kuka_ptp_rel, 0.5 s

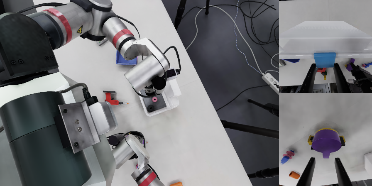R joints -50 -41 99 -116 -15 83 -130, 127 -134 57, 17 -10 -98, 53 85 0, 47. L joints -57 39 -49 -122 47 103 18, 282 88 235, 12 0 -99, -7 -100 -1, 43. Camera 182 -23 918, 6 14 -99, 91 -40 0

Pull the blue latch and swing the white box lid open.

R: GRIP(47.9)
L: PTP_REL {A1 -8.71, A2 3.72, A3 -4.03, A4 4.81, A5 8.30, A6 -5.20, A7 -1.24}
L: GRIP(40.6)
